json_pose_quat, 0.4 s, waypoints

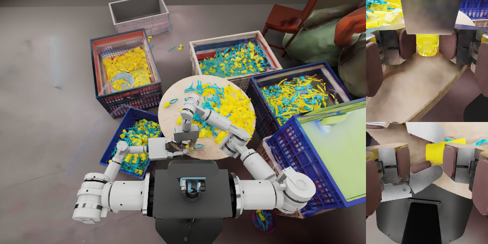R 382 20 51, 0 1 -100, 8 -100 -1, 51. L 384 4 19, 12 -98 -17, -99 -12 -1, 29. Camera -102 27 1354, 46 1 -89, 0 -100 -1
{"right": {"position": [0.382, 0.020, 0.051], "rotation": [0.003, -0.999, -0.039, -0.001], "gripper": 0.051}, "left": {"position": [0.384, 0.004, 0.019], "rotation": [0.423, 0.570, -0.511, 0.484], "gripper": 0.029}}

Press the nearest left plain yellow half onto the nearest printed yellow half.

{"right": {"position": [0.382, 0.020, 0.047], "gripper": 0.050}, "left": {"position": [0.384, 0.005, 0.019], "rotation": [0.424, 0.570, -0.511, 0.484]}}
